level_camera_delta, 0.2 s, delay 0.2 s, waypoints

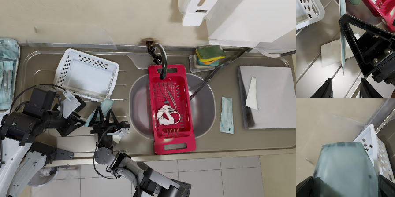R -23 839 109, -6 4 100, 60 80 0, 70. L -111 792 69, 61 79 7, 62 -42 -67, 32. Camera 979, 18 97 19, 98 -18 0

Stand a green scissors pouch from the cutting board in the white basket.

R500495500500501501495 L499501500499500500499
